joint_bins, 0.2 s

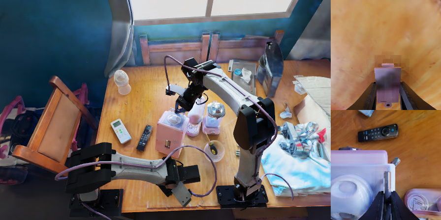R joints 26 111 102 -73 -30 -35, 320 -54 191, -12 49 -86, 87 -37 -33, 7. L joints -83 106 62 -42 -5 56, 51 -22 31, 9 -6 -99, -64 76 -10, 25. Camera -120 -10 861, 55 1 -83, -3 -100 -3

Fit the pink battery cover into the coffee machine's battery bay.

128 128 128 128 128 128 0 123 98 89 169 102 78 63
